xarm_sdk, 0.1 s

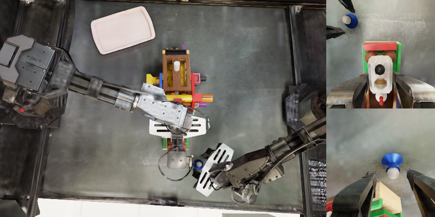R -189 -88 33, 13 22 -97, -86 50 0, 40. L -94 -6 87, 0 -1 -100, -6 100 -1, 38. Camera -225 26 863, 25 2 -97, 5 -100 0
right.set_servo_cartesian([-188.9, -87.6, 32.8, 179.7, 14.9, -120.4])
right.set_gripper_position(537)
left.set_servo_cartesian([-94.0, -6.0, 86.7, -179.6, 0.0, -176.8])
left.set_gripper_position(516)

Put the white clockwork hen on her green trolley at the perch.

right.set_servo_cartesian([-190.6, -87.8, 32.7, 179.5, 14.9, -120.3])
right.set_gripper_position(545)
left.set_servo_cartesian([-91.2, -9.5, 90.6, -178.6, -0.5, -175.9])
left.set_gripper_position(0)
